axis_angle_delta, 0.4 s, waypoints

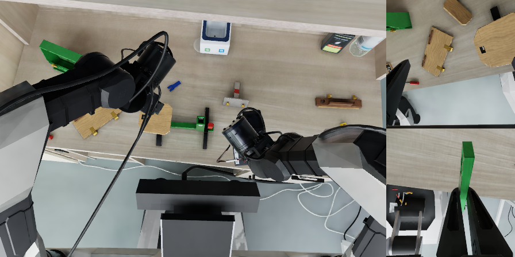R 270 -157 117, 31 -10 -95, 11 -98 14, 7. L 383 141 224, 38 17 -91, -43 -84 -34, 105. Camera 152 -2 830, 23 0 -97, 2 -100 0

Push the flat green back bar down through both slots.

right position: -0.8 12.1 3.7; rotation: -0.06 -1.00 0.06 28.4; gripper: 0.0
left position: -0.1 -0.3 0.0; rotation: 0.68 0.33 -0.66 1.6; gripper: 10.6
